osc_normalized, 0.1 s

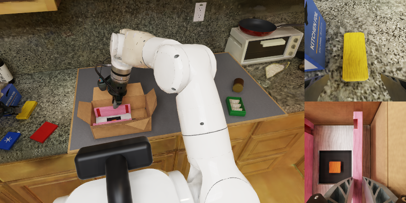R 502 7 127, 0 26 -97, 100 0 0, 13. L 610 481 80, 63 -16 -76, -24 -97 0, 71. Camera -118 -31 735, 71 -14 -69, -19 -98 0

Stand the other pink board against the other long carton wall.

[0.005, 0.000, 0.013, 0.000, -0.007, -0.002, 0.37, 0.010, -0.005, -0.043, 0.004, -0.001, 0.007, -0.70]
